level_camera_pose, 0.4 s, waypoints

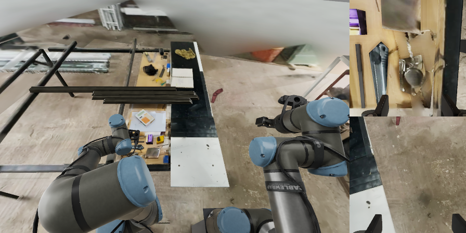R 433 549 384, 15 87 46, 95 -1 -30, 88. L -275 907 449, 1 100 0, 2 0 -100, 69. Camera 1027, 2 78 62, 100 -2 0
R608637346515587546595499470088 L431727362501600500502500400069

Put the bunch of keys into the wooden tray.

L435702368500600500502500400088
